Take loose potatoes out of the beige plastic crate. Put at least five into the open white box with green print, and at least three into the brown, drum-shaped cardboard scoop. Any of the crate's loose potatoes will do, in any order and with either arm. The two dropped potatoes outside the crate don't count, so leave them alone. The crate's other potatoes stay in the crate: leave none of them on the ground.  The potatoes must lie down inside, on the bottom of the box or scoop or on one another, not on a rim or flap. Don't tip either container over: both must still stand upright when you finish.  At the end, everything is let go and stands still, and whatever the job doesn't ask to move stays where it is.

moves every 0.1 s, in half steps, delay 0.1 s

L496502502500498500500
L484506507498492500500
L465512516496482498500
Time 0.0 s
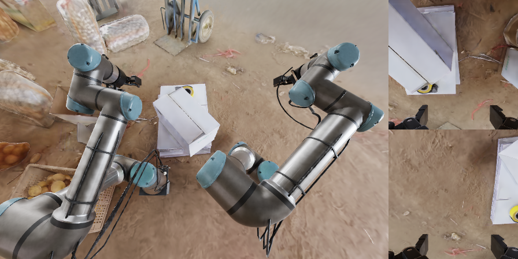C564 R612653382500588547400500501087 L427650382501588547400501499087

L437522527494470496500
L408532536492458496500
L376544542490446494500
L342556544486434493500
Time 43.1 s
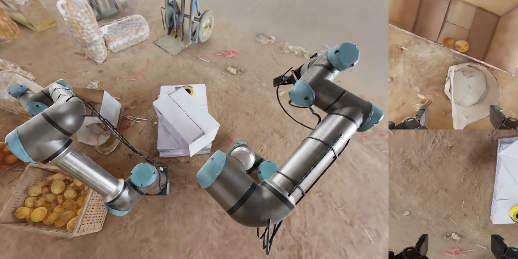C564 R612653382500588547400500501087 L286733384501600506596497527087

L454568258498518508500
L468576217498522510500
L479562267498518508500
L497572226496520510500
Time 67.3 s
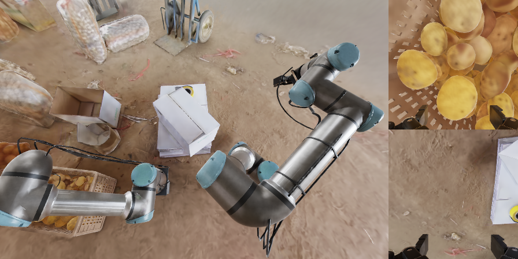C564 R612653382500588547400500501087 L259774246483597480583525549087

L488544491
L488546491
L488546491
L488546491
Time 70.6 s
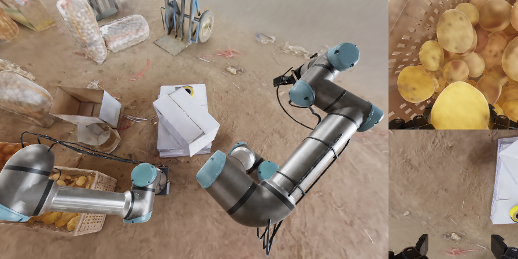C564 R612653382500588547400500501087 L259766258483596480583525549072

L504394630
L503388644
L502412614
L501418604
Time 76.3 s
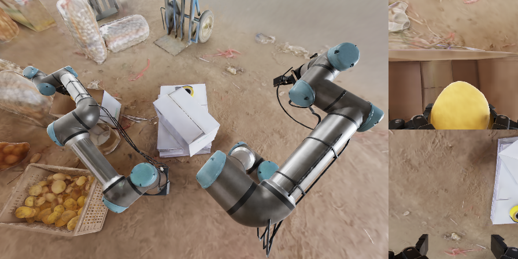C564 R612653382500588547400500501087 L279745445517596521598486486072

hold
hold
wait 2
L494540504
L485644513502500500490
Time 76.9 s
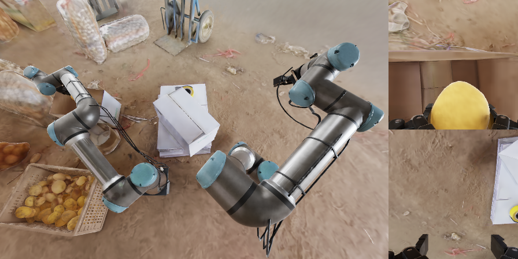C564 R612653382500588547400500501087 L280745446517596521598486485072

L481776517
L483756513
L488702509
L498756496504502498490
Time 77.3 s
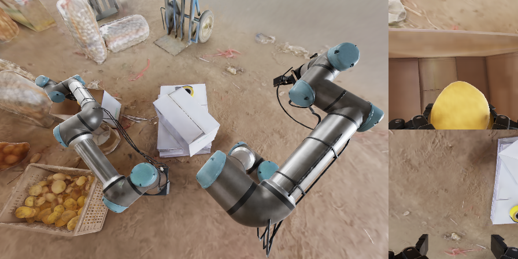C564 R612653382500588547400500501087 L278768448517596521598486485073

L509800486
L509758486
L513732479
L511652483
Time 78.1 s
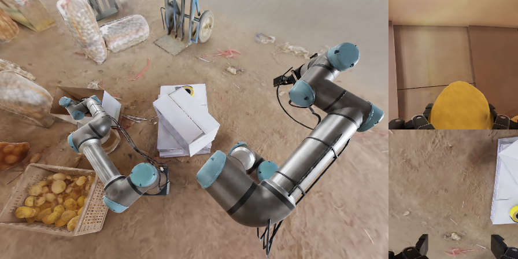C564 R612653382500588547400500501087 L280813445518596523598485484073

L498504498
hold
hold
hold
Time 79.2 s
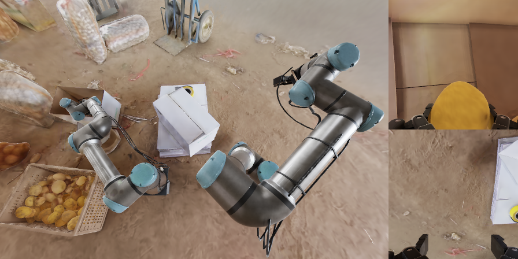C564 R612653382500588547400500501087 L279814445518596523598486483073

L500500500500500500513
hold
hold
hold
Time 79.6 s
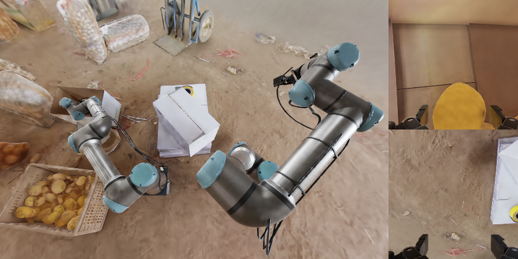C564 R612653382500588547400500501087 L279814445518596523598486483086

hold
hold
hold
hold
L502470498
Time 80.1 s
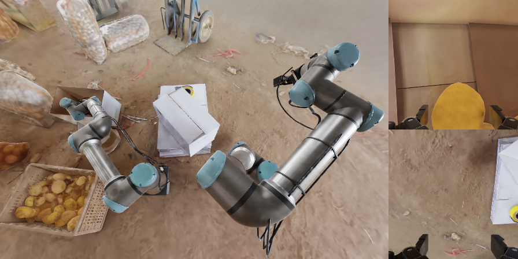C564 R612653382500588547400500501087 L279815445518596523598485483086

L502440494
L501394488
L501356484
L503334478
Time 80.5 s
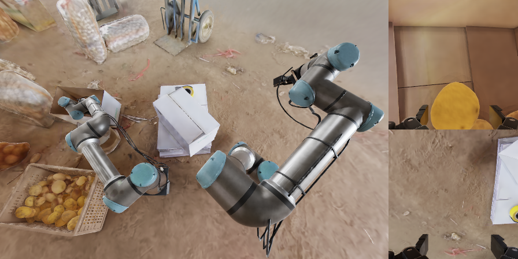C564 R612653382500588547400500501087 L280809444518596523598485484086

L503318476
L503358480
L504358466
L504358454
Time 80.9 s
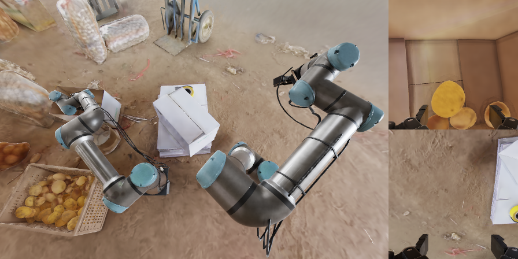C564 R612653382500588547400500501087 L280790442518596523598485484086

L503352430
L502346412
L503350394
L502386414
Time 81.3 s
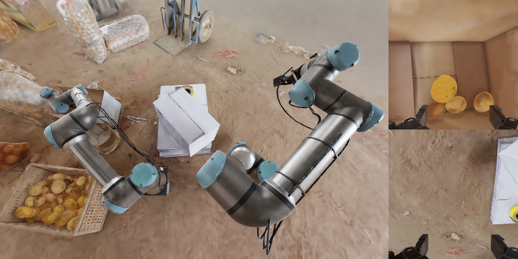C564 R612653382500588547400500501087 L280771433518596523598485484086

L503390406
L503392396
L502386382
L502380368
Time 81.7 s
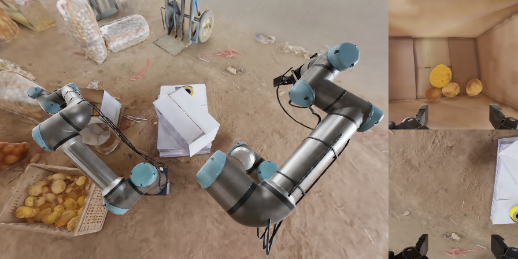C564 R612653382500588547400500501087 L281759422518596523598485484086

L503378360
L503406392
L503408388
L502406384
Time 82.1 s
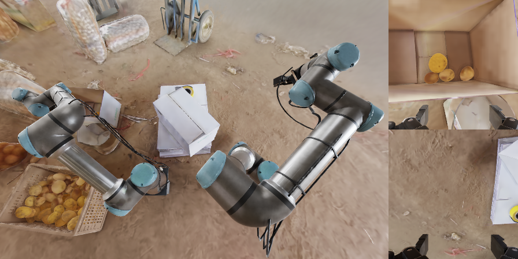C564 R612653382500588547400500501087 L281745406518596523598485484086

L502410384
L502412386
L502434414
L501456444
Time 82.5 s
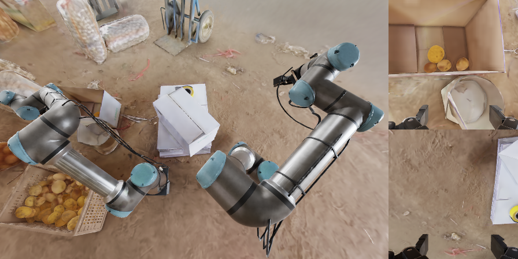C564 R612653382500588547400500501087 L281736394518596523598485484086

L500474468
L501484484
L500490492
L500494496
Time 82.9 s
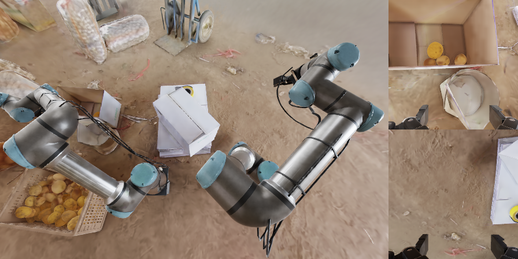C564 R612653382500588547400500501087 L281732388518596523598485484086

L500496500
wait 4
L493504488500502502500
L473518447498504506500
L448540384497506512500
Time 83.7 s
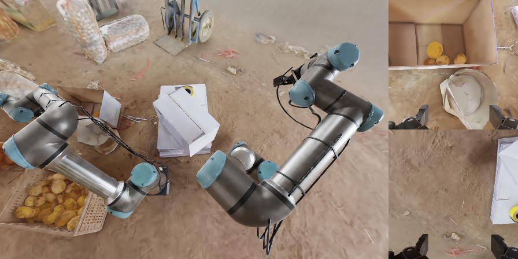C564 R612653382500588547400500501087 L281731388518596523598486483086

L420566304493510518500
L405588224489514525500
L422574263489512521500
L426586211485516523500
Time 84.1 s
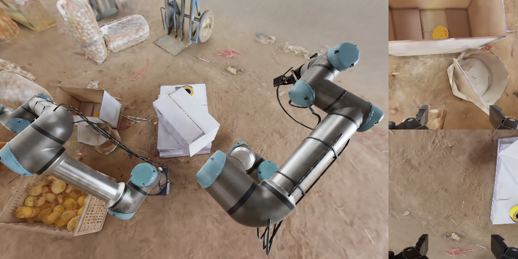C564 R612653382500588547400500501087 L271739363511597520598493479086

L451564282489512517500
L456578220483514519500
L472560283487512515500
L482576215481514517500
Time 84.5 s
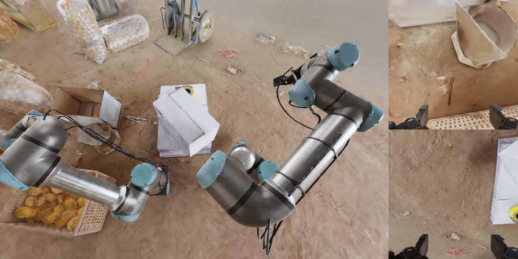C564 R612653382500588547400500501087 L264748333504599514596499474086

L493558278485512513500
L510570215481514513500
L513554281485512511500
L535564226478514509500
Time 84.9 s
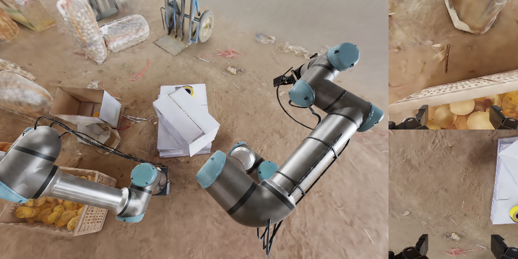C564 R612653382500588547400500501087 L264756303499600506595503468086

L532548290484512507500
L554556247478514507500
L545542308484510505500
L565546279480512503500
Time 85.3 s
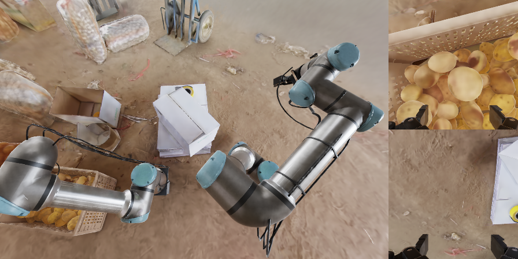C564 R612653382500588547400500501087 L268762275496600499593503463086

L579546272480512501500
L587544280480512501500
L577536318482510499500
L556524377488506499500
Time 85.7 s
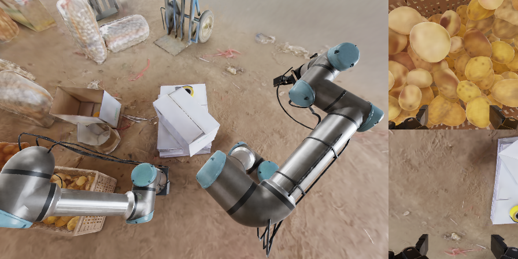C564 R612653382500588547400500501087 L277767249495600491591501458086

L536514426492504498500
L520508461
L511504481
L506502490
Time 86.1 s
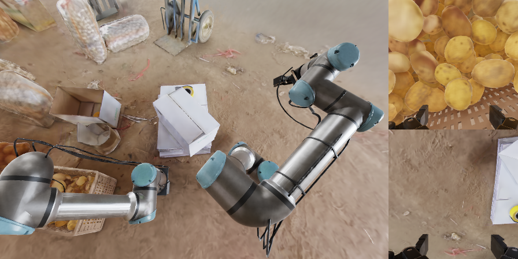C564 R612653382500588547400500501087 L281769241496599488590499457086

L504502494
hold
hold
hold
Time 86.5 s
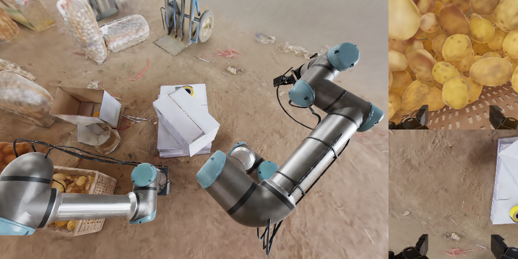C564 R612653382500588547400500501087 L281769240496599488590499457086

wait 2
L498512502
L500524502498500502500
L500534502
L502546500
L502550502
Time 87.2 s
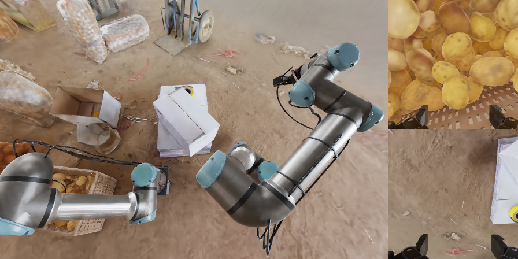C564 R612653382500588547400500501087 L281771240495599487590499457086

L502542502
L500542500
L500544498
L500546498
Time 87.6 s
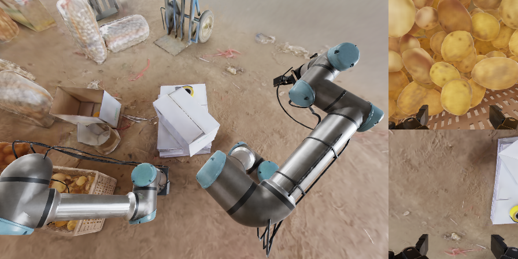C564 R612653382500588547400500501087 L281776239494599487590499457086

L498550496
L498550494
L496552492
L496552492
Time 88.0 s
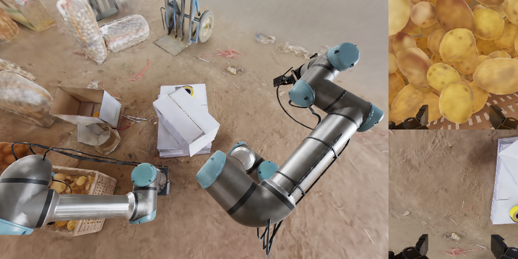C564 R612653382500588547400500501087 L281782239495599487590499457086

L496548494
L498540494
L498532496
L498524498
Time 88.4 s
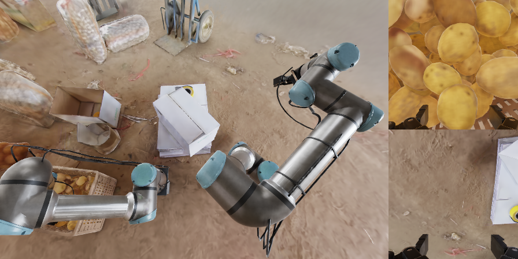C564 R612653382500588547400500501087 L281787238495599487590499457086

L498518498
L498512500
L498508500
L498506500498500500460
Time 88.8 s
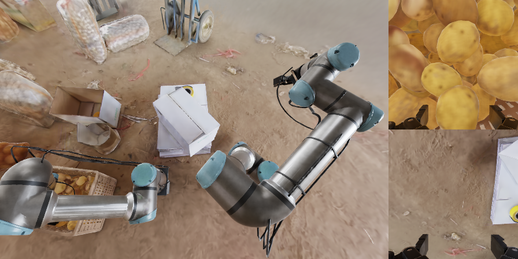C564 R612653382500588547400500501087 L281789238495599487590499457086

L498504500498500500460
L498504500498500500460
hold
L500502502500500500460
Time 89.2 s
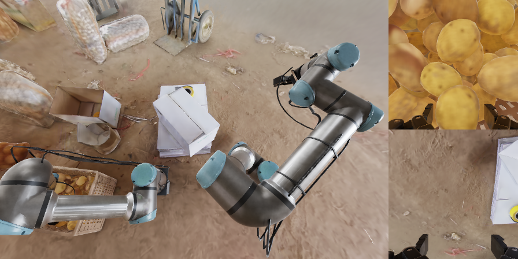C564 R612653382500588547400500501087 L280789238494599486590499457058

L502502502500500500460
L502500502500500500460
L502500502500500500460
hold
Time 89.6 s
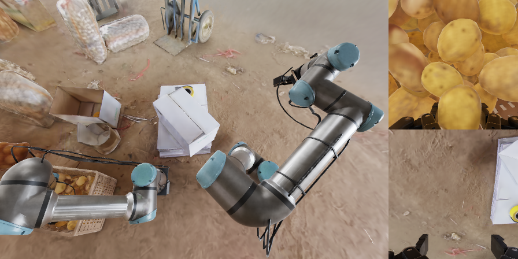C564 R612653382500588547400500501087 L280789238494599486590499457057

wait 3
L504472508
L505444514
L506406534
L505374552
L506364580
L507362602
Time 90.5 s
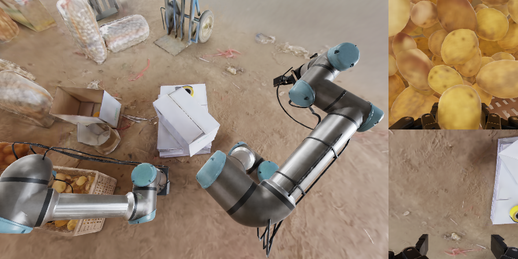C564 R612653382500588547400500501087 L281778242495599486590499457057

L506368620
L506374632
L505406604
L505408608
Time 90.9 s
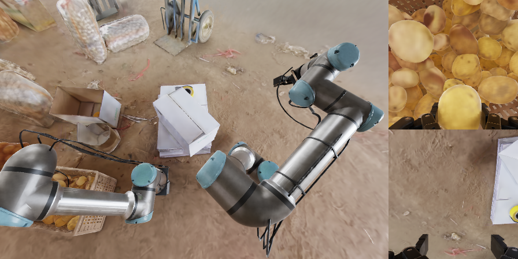C564 R612653382500588547400500501087 L281763257495599486590499457057

L506408614
L506412614
L503414612
L502434584
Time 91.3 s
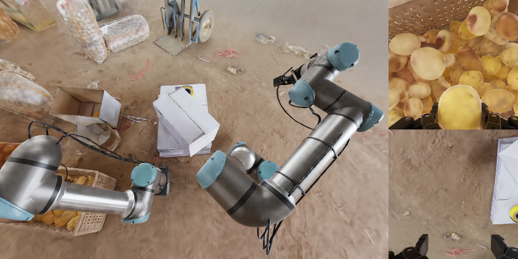C564 R612653382500588547400500501087 L282754270495599486590498457057

L501454556
L501472530
L501482514
L500488506
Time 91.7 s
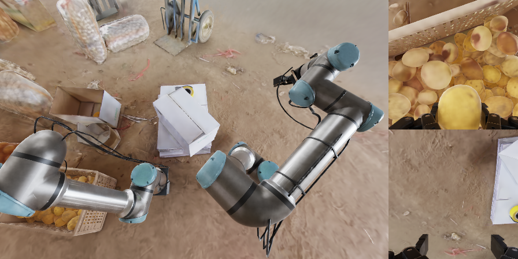C564 R612653382500588547400500501087 L282749277495599486590498457057

L498490502
L498492500
L498496500
hold
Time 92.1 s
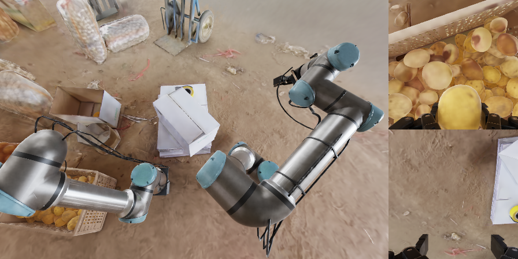C564 R612653382500588547400500501087 L282748277495599486590499457057

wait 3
L498502502
L493502514502496500490
L486500533502492500490
L475502557504486500490
L466502584506480500490
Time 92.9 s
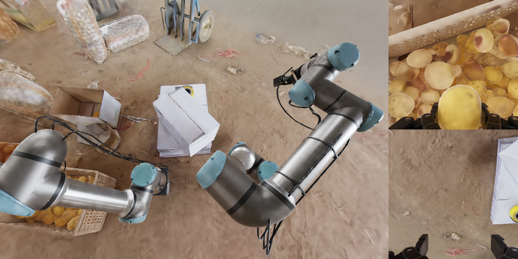C564 R612653382500588547400500501087 L280747279494599487591500459057

L457502608506476500490
L452502634508470498490
L448502657508466498490
L449500681510460496490
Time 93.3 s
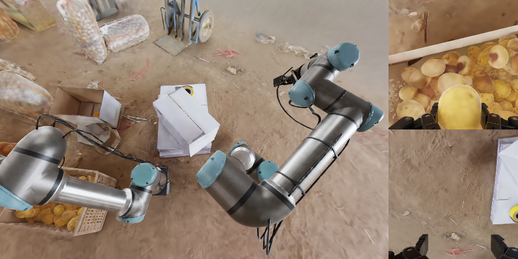C564 R612653382500588547400500501087 L275747293496599489595501469057

L450500701510456496490
L457500720510452496490
L463502736508448494490
L474502750508446494490
